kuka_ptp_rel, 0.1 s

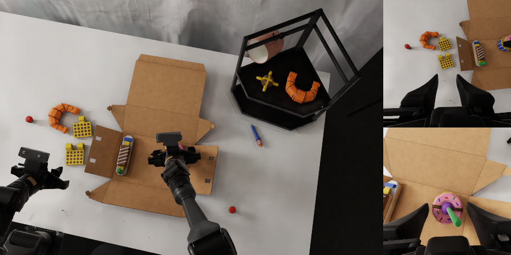R joints 41 108 -66 -21 26 37, 372 -52 52, 45 15 -88, 31 -95 0, 86. L joints -1 52 -35 -5 46 6, 223 281 162, 50 -3 -86, -7 -100 0, 43. Camera 122 -165 1272, 27 6 -96, 21 -98 0

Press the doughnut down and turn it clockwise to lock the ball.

R: PTP_REL {A1 -0.04, A2 0.00, A3 -0.01, A4 0.05, A5 0.06, A6 -0.48}
R: GRIP(87.3)
L: GRIP(42.7)
